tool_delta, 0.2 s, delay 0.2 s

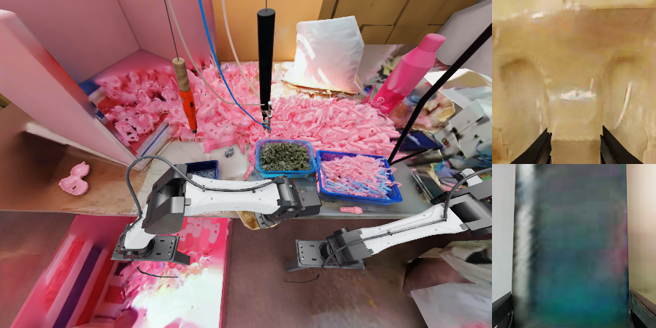R 729 615 244, -10 93 36, 100 10 1, 79. L 63 598 189, -9 98 19, 94 2 35, 31. Camera 663, -1 82 57, 100 2 0

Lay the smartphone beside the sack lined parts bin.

R515505466492507497460 L511494480500505500469
